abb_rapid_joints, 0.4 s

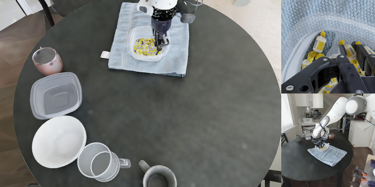R joints 8 45 -12 -96 13 140 62, 679 -27 31, 0 0 -100, 95 31 0, 22. Camera 1219 -107 655, -45 0 -89, 1 100 0
MoveAbsJ [8.1,44.7,-11.6,-96.2,13.3,140.2,62.3], vmax, fine, tool0;
g_MoveTo 21.5;

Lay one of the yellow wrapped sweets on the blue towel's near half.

MoveAbsJ [8.0,45.1,-11.6,-96.2,13.6,140.4,61.3], vmax, fine, tool0;
g_MoveTo 21.4;
